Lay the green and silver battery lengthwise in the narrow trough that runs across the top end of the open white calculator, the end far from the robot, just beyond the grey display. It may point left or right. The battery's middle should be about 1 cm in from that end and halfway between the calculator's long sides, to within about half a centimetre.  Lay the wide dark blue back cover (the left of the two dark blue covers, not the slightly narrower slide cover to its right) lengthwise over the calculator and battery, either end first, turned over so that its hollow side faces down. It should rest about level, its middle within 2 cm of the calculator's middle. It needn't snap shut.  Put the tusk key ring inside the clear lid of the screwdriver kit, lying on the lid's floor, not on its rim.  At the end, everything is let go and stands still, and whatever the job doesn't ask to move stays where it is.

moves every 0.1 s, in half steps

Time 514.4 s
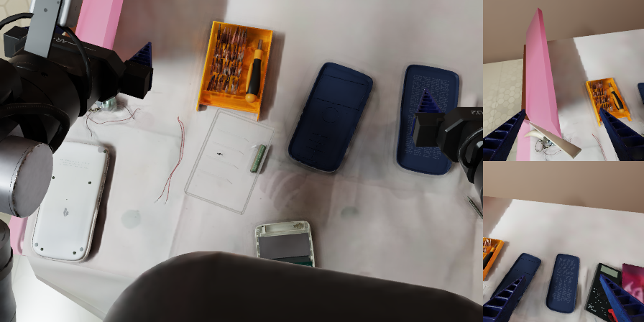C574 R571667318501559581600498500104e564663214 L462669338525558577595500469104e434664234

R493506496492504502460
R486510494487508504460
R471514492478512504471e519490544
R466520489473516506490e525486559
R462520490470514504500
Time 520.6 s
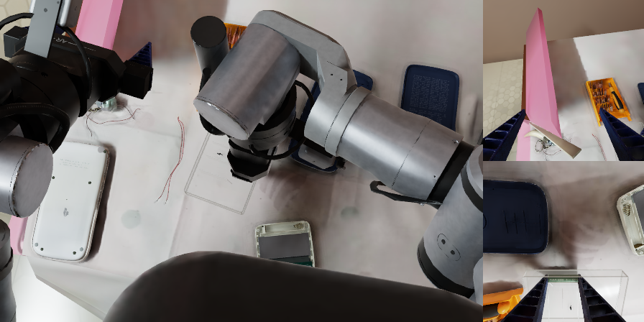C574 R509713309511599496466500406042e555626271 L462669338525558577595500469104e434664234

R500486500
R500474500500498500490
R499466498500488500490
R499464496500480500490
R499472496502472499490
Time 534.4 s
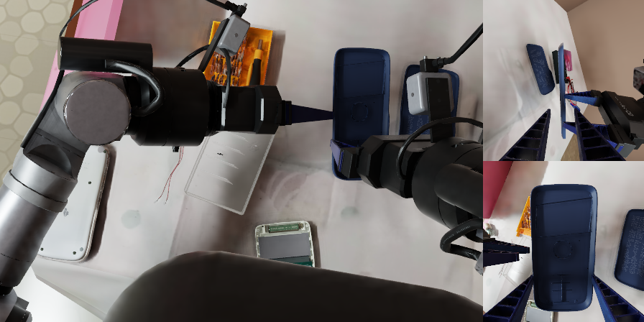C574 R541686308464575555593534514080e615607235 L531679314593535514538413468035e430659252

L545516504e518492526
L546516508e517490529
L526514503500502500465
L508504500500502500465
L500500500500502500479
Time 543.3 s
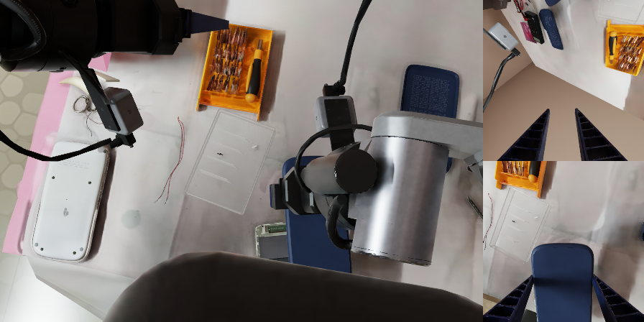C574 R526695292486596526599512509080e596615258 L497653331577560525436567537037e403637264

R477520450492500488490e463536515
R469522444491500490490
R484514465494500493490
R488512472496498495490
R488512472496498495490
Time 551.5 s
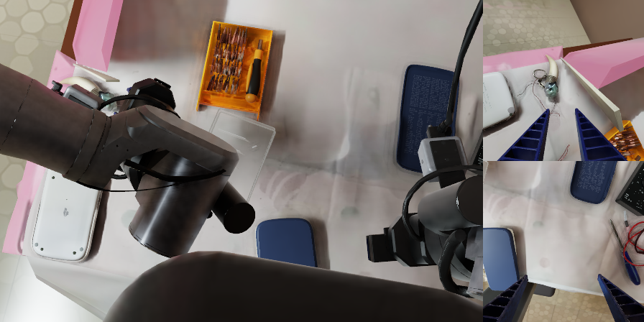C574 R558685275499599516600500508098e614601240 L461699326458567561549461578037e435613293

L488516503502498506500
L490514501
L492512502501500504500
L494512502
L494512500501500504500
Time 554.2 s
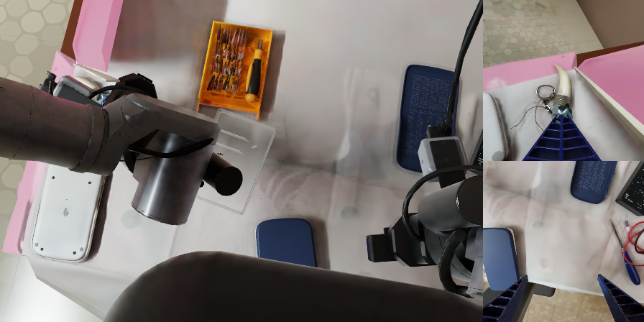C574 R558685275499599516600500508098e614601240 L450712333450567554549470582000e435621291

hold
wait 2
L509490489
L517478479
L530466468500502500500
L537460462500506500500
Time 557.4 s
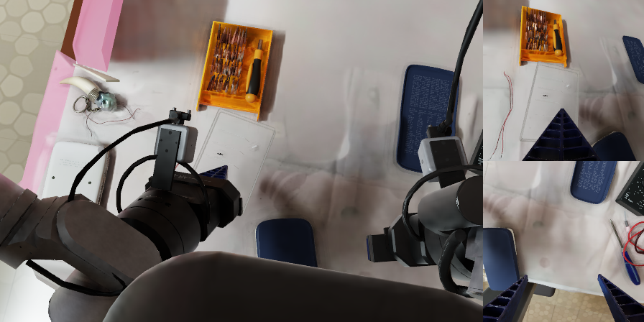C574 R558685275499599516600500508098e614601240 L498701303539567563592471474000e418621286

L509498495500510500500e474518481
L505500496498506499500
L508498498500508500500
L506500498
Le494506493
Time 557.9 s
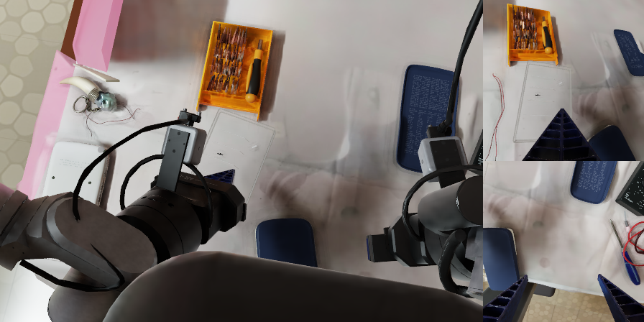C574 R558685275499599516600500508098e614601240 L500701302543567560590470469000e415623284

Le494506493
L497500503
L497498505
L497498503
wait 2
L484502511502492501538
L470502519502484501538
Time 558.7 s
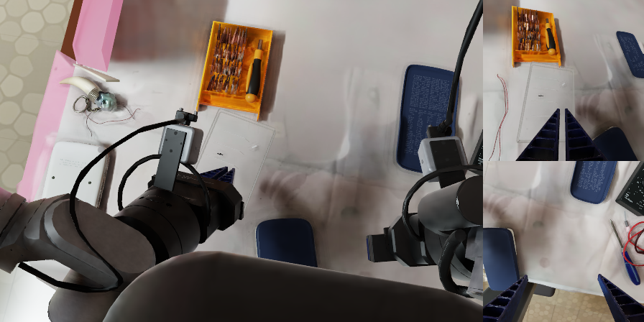C574 R558685275499599516600500508098e614601240 L498701303541567562591471472019e414624283

L453504526502472501528
L440506536503464503508e488528479
L438508537504464505500e489530476
L435508535505462503500
L435506535505462503500
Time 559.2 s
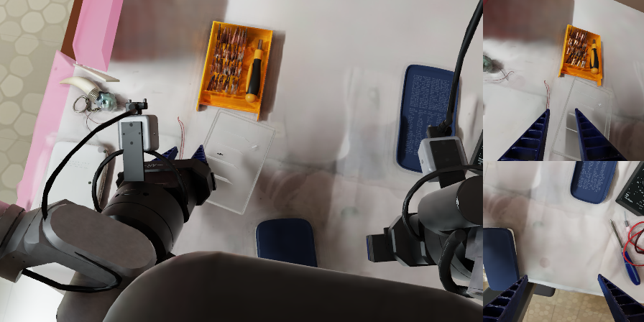C574 R558685275499599516600500508098e614601240 L483702312517565574596474501037e412629278

L435506535503462503500
L465504523502478501500
L462506521502478501500
L444506531503468503500
L434506538504462505500
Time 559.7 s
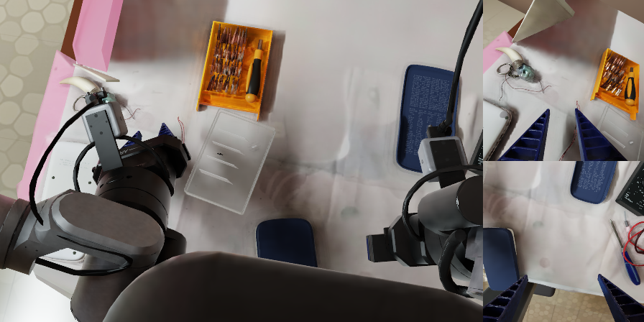C574 R558685275499599516600500508098e614601240 L469703319495563577593475527037e413632277

L438506537505462503500e503526482
L462504521502478501500e499522482
L465504516501480502500
L458504520503476503500
L459504522503476503500
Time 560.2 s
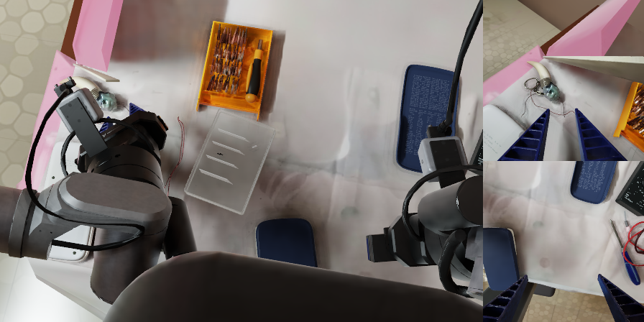C574 R558685275499599516600500508098e614601240 L458704325476561575585476547037e413636274

L476504511501486502500
L481502512502488499500
L478504511502488499500
L478502511501488502500
L483502507501490502500
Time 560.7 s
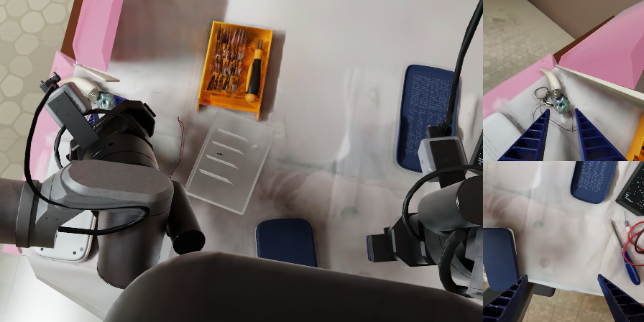C574 R558685275499599516600500508098e614601240 L453705328468560573580476555037e414636274

L488500508501492502500
L488502508501492502500
L488502508500492500500e502510493
L488500508502492499500e500510492
L487502506500492500500
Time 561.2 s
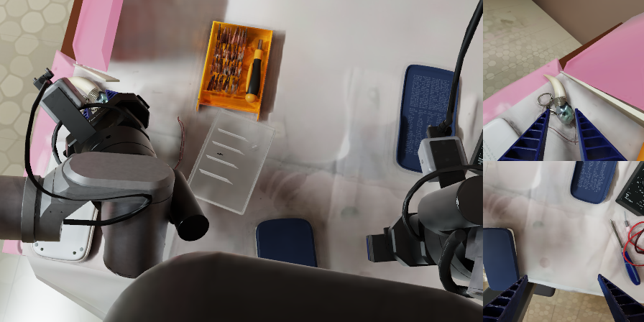C574 R558685275499599516600500508098e614601240 L450705330463560571576476560037e415638274

L492502502
hold
hold
hold
L495506506
L493514512
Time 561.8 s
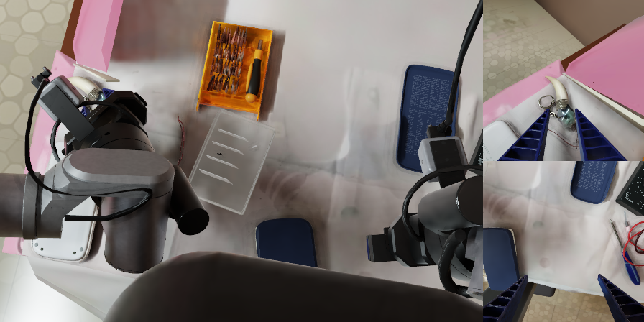C574 R558685275499599516600500508098e614601240 L449706331462560571576476561037e415638274

L489520520
L486524525
L486522523
L487520520
L489520520
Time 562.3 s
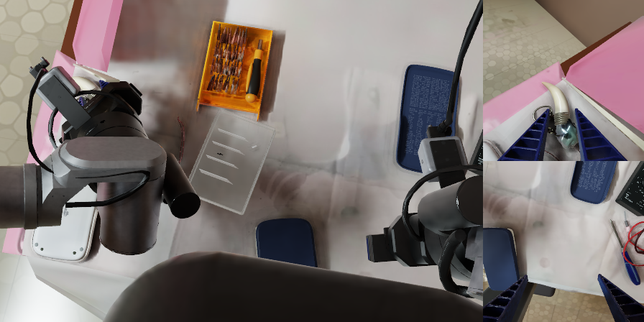C574 R558685275499599516600500508098e614601240 L446711336462560571576476561037e415638274

L489518518
L493508510
L499504502
L500504500500500500463
L500504500500500500463
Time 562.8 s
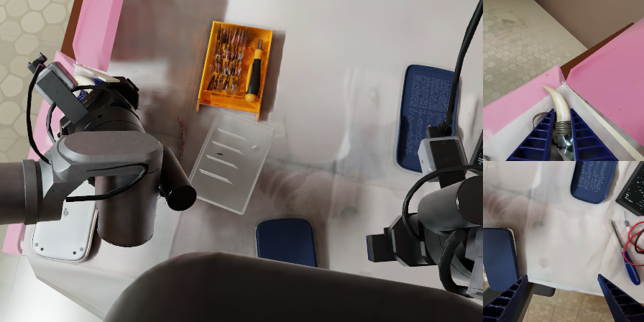C574 R558685275499599516600500508098e614601240 L445713338461559571575476561024e415638274

L501502498500502500476
L501502498500502500476
L501502498500500500476
L507490488
L514480475
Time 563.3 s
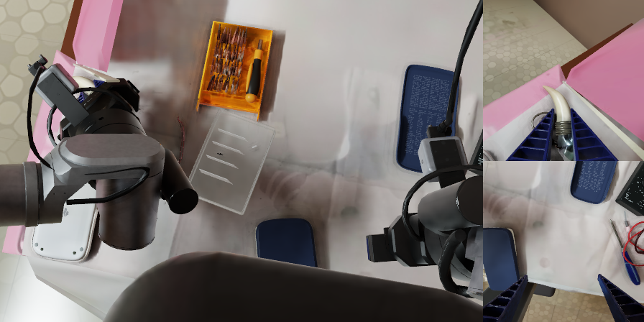C574 R558685275499599516600500508098e614601240 L445711337461559571576476561024e415638273

L527470463500504500490
L533462455500506500490
L545468460498516499490
L553478468498524499490e490506488
L557486473500532500490e488506487
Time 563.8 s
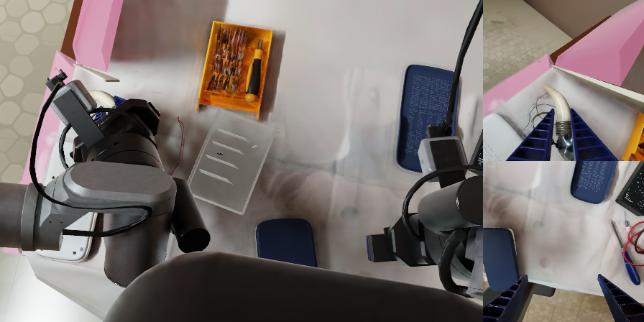C574 R558685275499599516600500508098e614601240 L456704328471559575583477551024e414638273

L561496472498536499490
L563498473496538499490
L562494478498538499490
L564494477498540499490
L562496478498538501490e488496495
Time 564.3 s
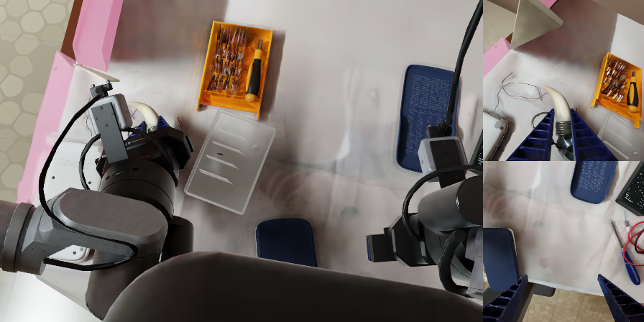C574 R558685275499599516600500508098e614601240 L473704321498562578595478520024e412636273

L564494477500538500490e490498495
L562496476498538499490
L562496476498538499490
L562494478498538499490
L558494477498534501490
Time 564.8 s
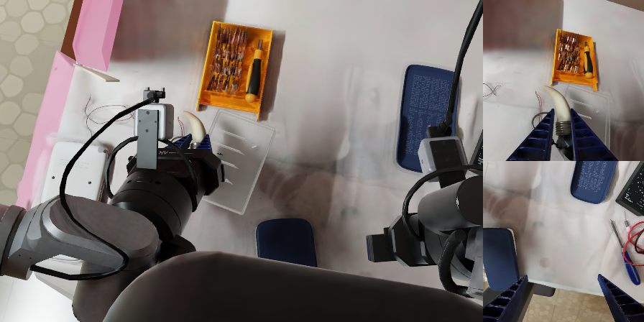C574 R558685275499599516600500508098e614601240 L489703315525564573596477487024e410634274

L547494482498528501490
L539496484499524498490e496494501
L519496494500514500490e495500497
L515498496500510500490
L519496494500512500490
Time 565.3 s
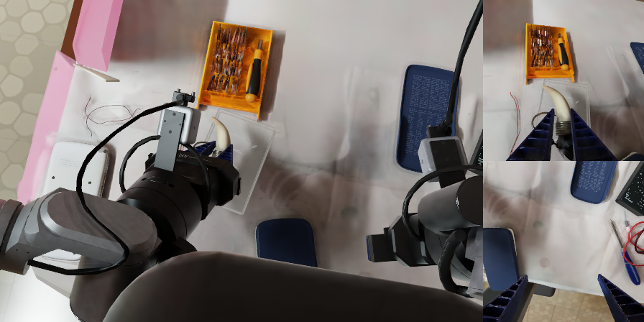C574 R558685275499599516600500508098e614601240 L497702312537564567593477472024e410632275

L519498494500512500490
L513498496500508500490
L509500495500508500490
L512498497500508500490
L510498497501506502490
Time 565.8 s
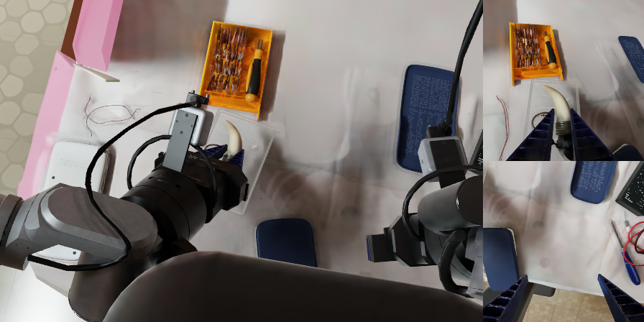C574 R558685275499599516600500508098e614601240 L501702310542564564591476465024e411631276

L510498499500508500490
L510500497500506500490
hold
hold
hold
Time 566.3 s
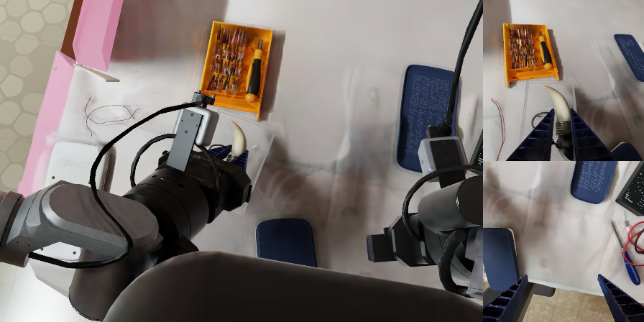C574 R558685275499599516600500508098e614601240 L502702310544564563589476462024e411631277

hold
L500512500
L500524500
L499534498
L499538498
L499536498
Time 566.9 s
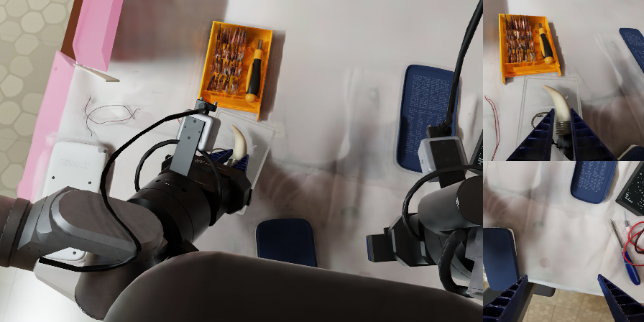C574 R558685275499599516600500508098e614601240 L502708310544564563589477462024e412634275

L498530499
L498516499
L499506498
L501502498499500498514
L502500499499500498512
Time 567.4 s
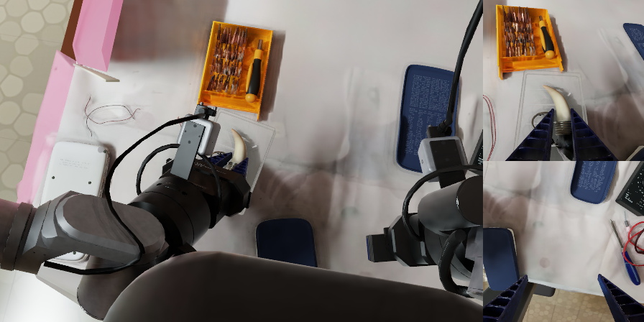C574 R558685275499599516600500508098e614601240 L502711310544564563589477462029e413635274

L500500500498500501510
hold
hold
hold
L496482501
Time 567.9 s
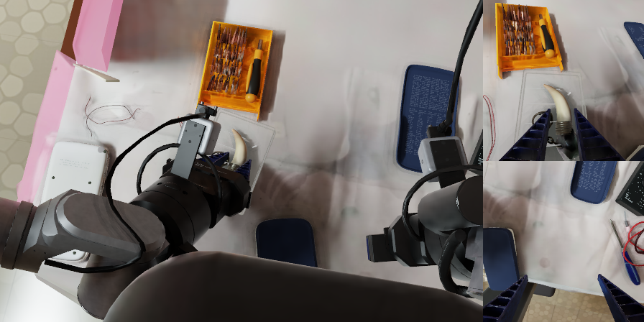C574 R558685275499599516600500508098e614601240 L502711310543565562590477462034e412634275

L492464502
L488440508501500498525e471472502
L484424509501502498525e465464502
L481414507500500500514
L484410509
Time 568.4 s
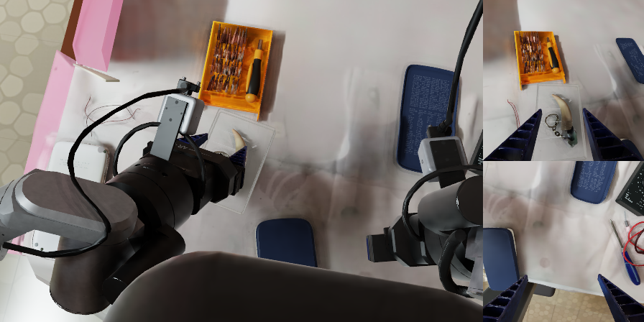C574 R558685275499599516600500508098e614601240 L497695312543566562590477462058e406626276

L495442506
L501480502
hold
hold
hold
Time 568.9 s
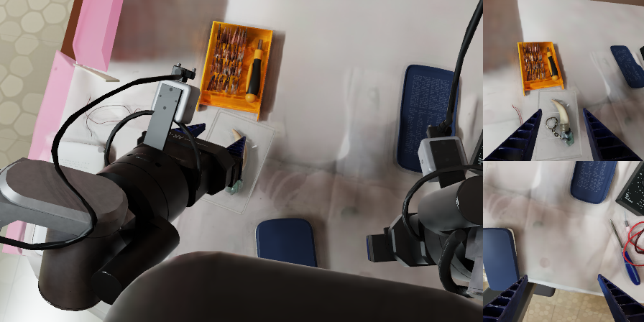C574 R558685275499599516600500508098e614601240 L497689312544565562589477462058e405622277

hold
hold
hold
hold
hold
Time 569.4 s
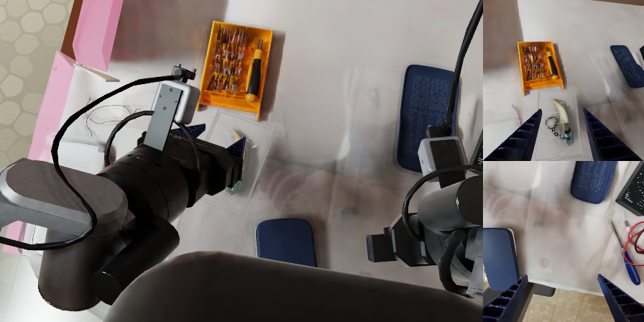C574 R558685275499599516600500508098e614601240 L497689312544565562589477462058e405622277

hold
hold
hold
hold
hold
